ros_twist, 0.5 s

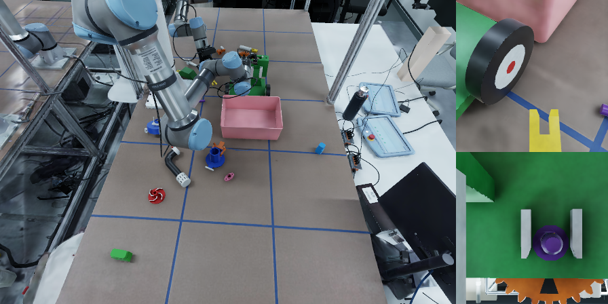R 444 44 283, 2 100 0, -100 2 1, 65. L 245 67 91, 25 -41 -88, -85 -53 1, 27. Camera 420 -1132 1012, -3 57 -82, 100 5 0

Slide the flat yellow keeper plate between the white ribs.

right_twist: {linear: {x: 0.000, y: 0.000, z: 0.000}, angular: {x: 0.00, y: 0.00, z: 0.00}}
right_gripper: {position: 0.065}
left_twist: {linear: {x: 0.001, y: -0.001, z: 0.051}, angular: {x: 0.00, y: 0.00, z: 0.00}}
left_gripper: {position: 0.001}
